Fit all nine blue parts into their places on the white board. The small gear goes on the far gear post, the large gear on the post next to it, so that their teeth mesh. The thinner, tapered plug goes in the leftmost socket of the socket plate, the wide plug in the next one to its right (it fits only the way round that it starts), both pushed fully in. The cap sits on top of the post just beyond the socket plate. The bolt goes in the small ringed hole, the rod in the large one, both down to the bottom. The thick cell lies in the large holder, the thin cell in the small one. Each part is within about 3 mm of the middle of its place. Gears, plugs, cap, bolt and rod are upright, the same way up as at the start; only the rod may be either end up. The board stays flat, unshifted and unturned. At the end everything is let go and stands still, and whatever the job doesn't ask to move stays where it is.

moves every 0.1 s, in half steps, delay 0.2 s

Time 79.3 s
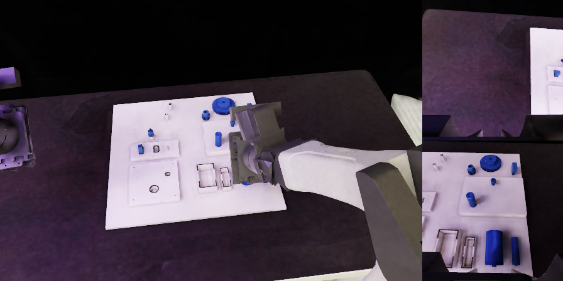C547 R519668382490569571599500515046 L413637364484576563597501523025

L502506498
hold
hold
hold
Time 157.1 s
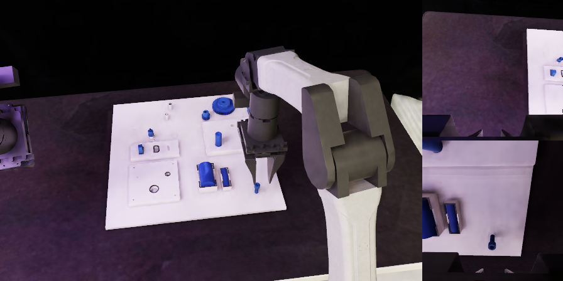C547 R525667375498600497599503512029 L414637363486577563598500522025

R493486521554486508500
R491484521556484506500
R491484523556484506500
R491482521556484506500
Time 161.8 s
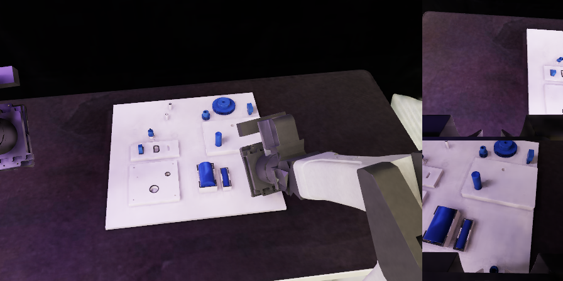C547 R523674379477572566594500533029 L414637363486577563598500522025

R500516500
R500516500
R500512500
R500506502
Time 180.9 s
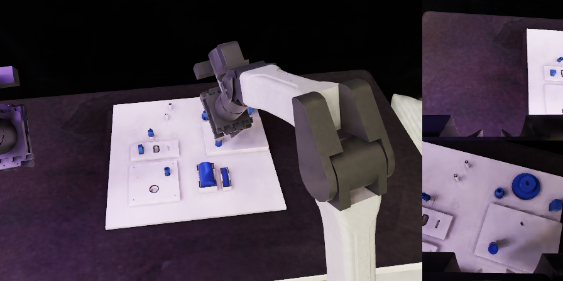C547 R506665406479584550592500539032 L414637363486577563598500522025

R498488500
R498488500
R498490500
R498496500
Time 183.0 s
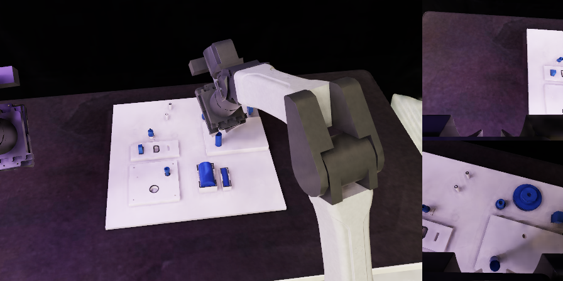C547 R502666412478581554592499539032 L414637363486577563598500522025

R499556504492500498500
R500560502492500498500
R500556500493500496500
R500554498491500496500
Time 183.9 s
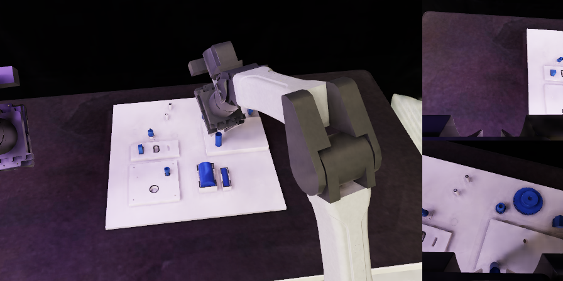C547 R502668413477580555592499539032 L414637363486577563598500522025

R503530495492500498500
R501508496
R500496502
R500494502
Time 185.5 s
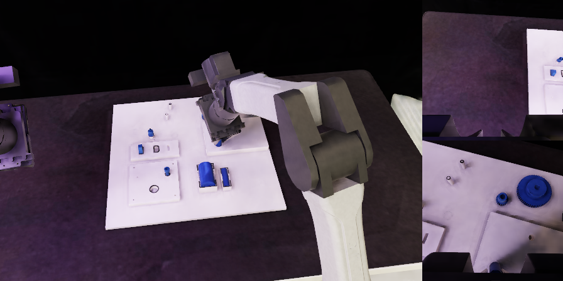C547 R502675412479583551592499539013 L414637363486577563598500522025

R500494502500498500488
R500494502502498500488
R500484502
R498472502
R498460502
R498450502
R498442500
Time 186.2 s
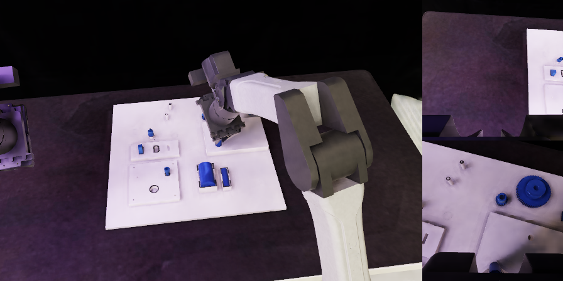C547 R502674412479584551592499539013 L414637363486577563598500522025

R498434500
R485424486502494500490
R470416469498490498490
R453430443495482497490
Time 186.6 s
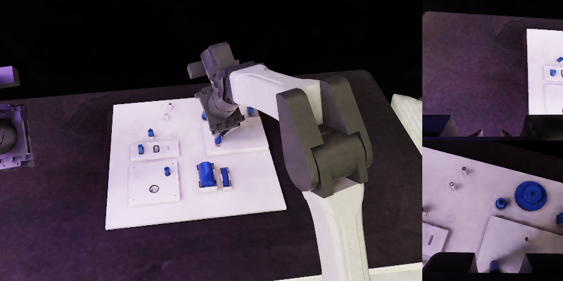C547 R502668413479583551592499539013 L414637363486577563598500522025

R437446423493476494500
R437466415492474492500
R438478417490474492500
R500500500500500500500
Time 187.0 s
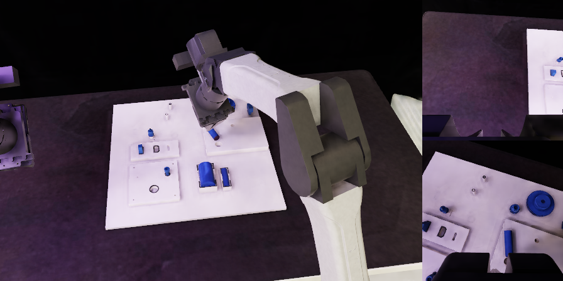C547 R492661407475584548588499547000 L414637363486577563598500522025

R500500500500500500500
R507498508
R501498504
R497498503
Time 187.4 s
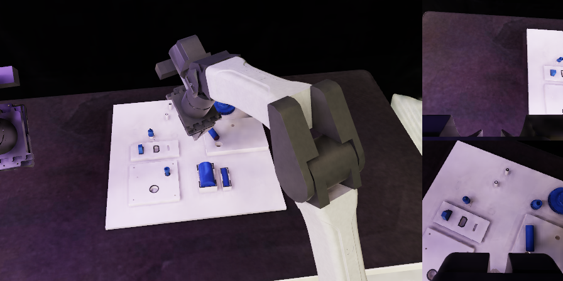C547 R490662403474586545587500550000 L414637363486577563598500522025

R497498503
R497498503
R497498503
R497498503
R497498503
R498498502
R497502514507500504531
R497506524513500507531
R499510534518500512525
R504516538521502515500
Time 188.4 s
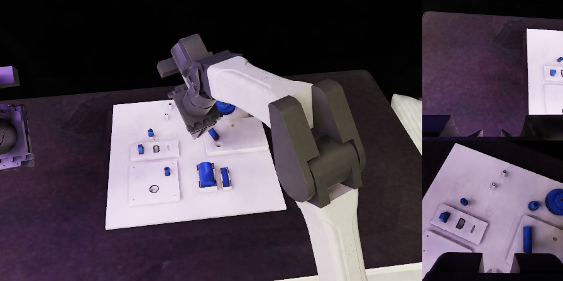C547 R488661405473584547587500550027 L414637363486577563598500522025

R506504538525502516500
R510486547531502519500
R507466551536500522500
R505454550540500525500
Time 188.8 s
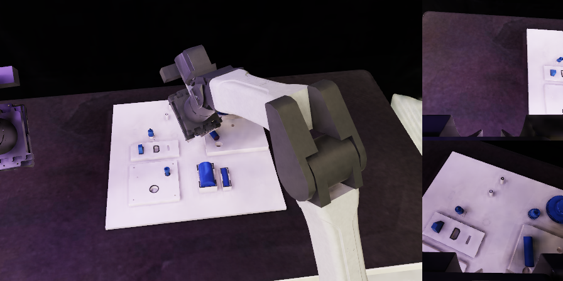C547 R489668409470579554587500548031 L414637363486577563598500522025

R506454546540498523500
R509460543538498521500
R513470536535498518500
R516474532535498518500
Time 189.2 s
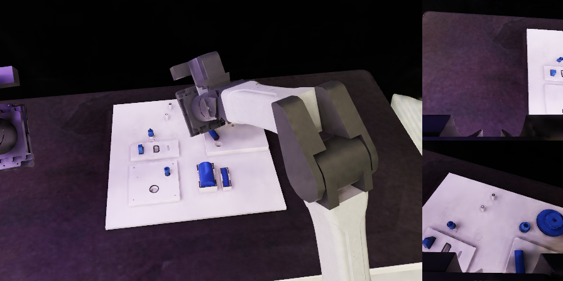C547 R490666415464566566588501547031 L414637363486577563598500522025

R519474527533498517500
R519468525535498516500
R520464521535498516500
R521460517537498516500
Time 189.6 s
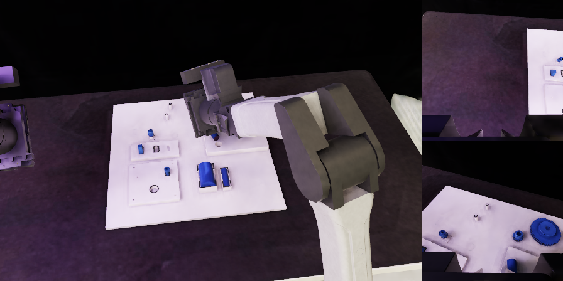C547 R492668419460555574588502547031 L414637363486577563598500522025

R524460513536498514500
R527462510536498514500
R525472506530498511500
R524480501527498510500
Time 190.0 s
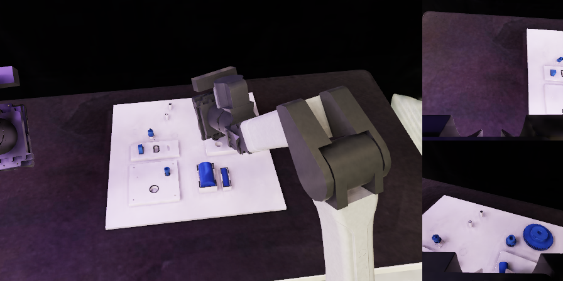C547 R495668420458542580589501546031 L414637363486577563598500522025

R516478501521498507500
R510488500514498503500
R508498500508496500500
R509512496
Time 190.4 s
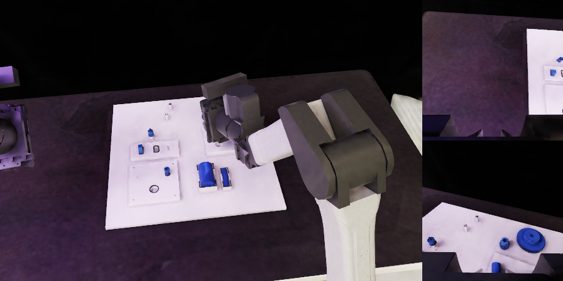C547 R497667421457533584589500546031 L414637363486577563598500522025

R510522492498498498500
R512534490
R513544488493498496500
R513550488493498496500
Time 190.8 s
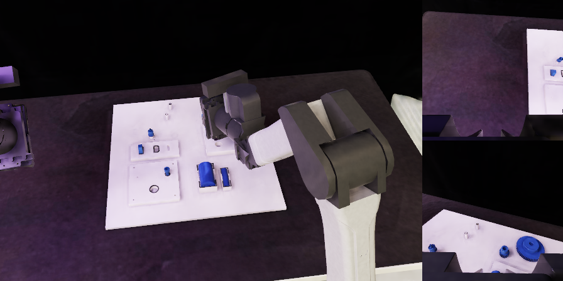C547 R497664422456529585589500546031 L414637363486577563598500522025

R513552486493498496500
R515552487491498494500
R515550487491500494500
R515546487491500494500
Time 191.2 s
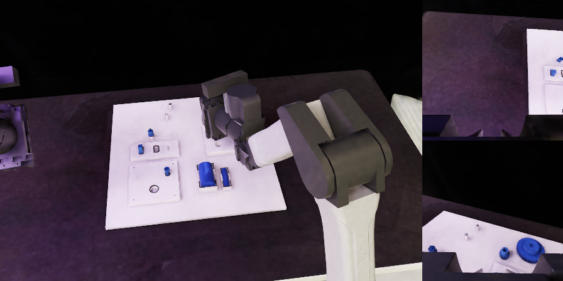C547 R497665422455528585588500547031 L414637363486577563598500522025

R515544487491500494500
R515546487491500494500
R513542488491500496500
R508528493495498497500
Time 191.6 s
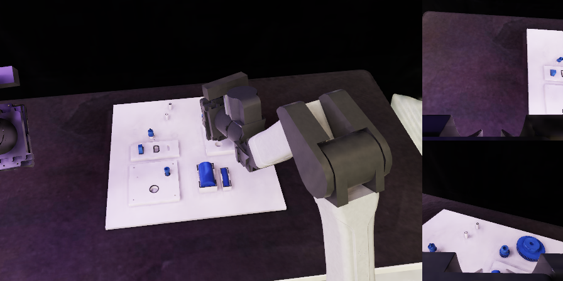C547 R497667422456529585588499547031 L414637363486577563598500522025

R503510497
hold
R498494500
R498494500
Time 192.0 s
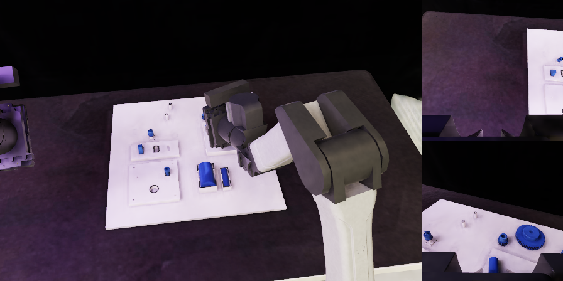C547 R499671421456533584588499547031 L414637363486577563598500522025

R500496500
R500496500
R500494502
R500494502
R500494502
R500494502
R500494502
R500500502
R502506502
R502512500
R502518500
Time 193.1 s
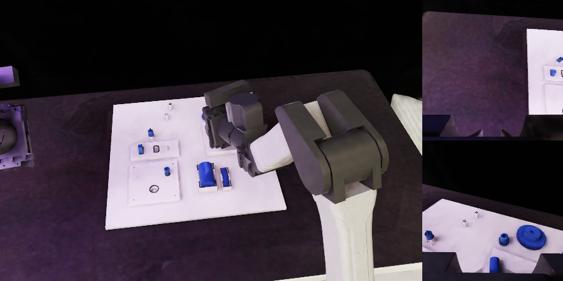C547 R498671421455532584588499547031 L414637363486577563598500522025

R502524498
R503528497
R503530497
R503528497
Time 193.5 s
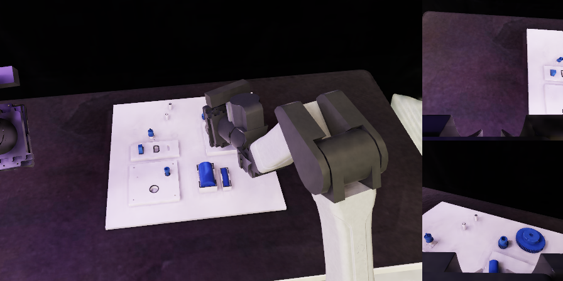C547 R498671421455530584588499547031 L414637363486577563598500522025

R503528497
R503528497
R503526497
R503524497
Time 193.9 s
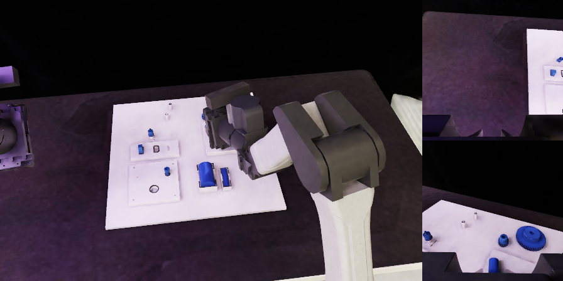C547 R499672421455530584588499547031 L414637363486577563598500522025

R501520496
R501520496
R501518496
R501514496
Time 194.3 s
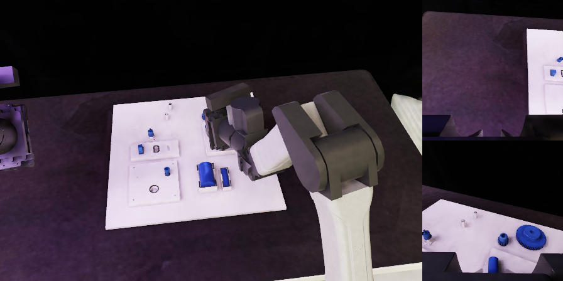C547 R499673421455530584588499547031 L414637363486577563598500522025

R500506498
hold
hold
hold
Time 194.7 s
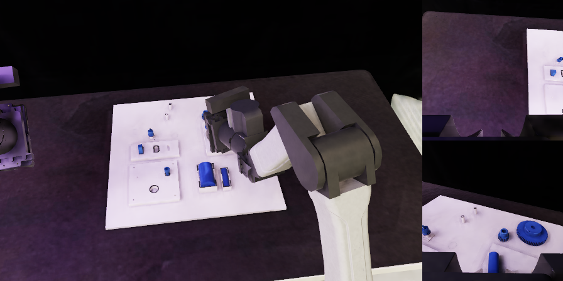C547 R499675420455532584588499547031 L414637363486577563598500522025

hold
R500502500
R500504500
R500506500
R500504500
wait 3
R500498502500502500470
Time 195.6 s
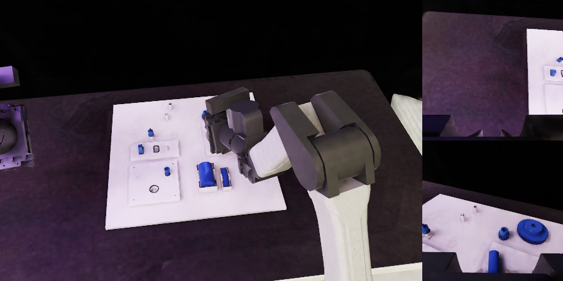C547 R499676420455532583588499547031 L414637363486577563598500522025

R500500500500502500470
R500500500500502500484
R500500500500502500488
R500500500500502500488
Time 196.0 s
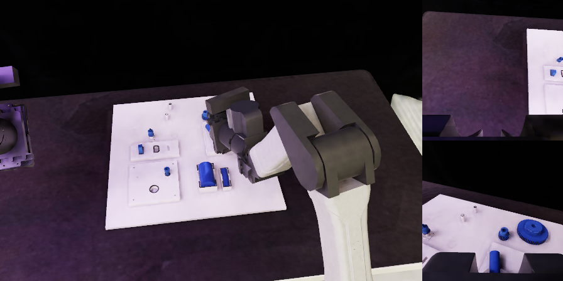C547 R499676420455532584588499547013 L414637363486577563598500522025

R500500500500502500488
R500488500
R500476500
R500462500
R502448500
R503430503500502502490
R503412507501504504490
R504414511493504505490
R505424513487506505490
